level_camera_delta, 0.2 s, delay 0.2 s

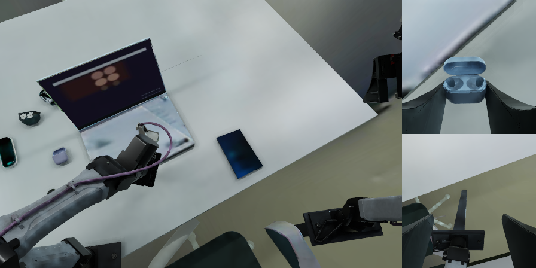R 453 520 339, -7 88 47, 99 0 15, 87. L -177 774 205, 8 91 42, 97 2 -24, 46. Camera 835, 0 91 41, 100 0 0

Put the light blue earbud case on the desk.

R500500500 L513518475503505497483
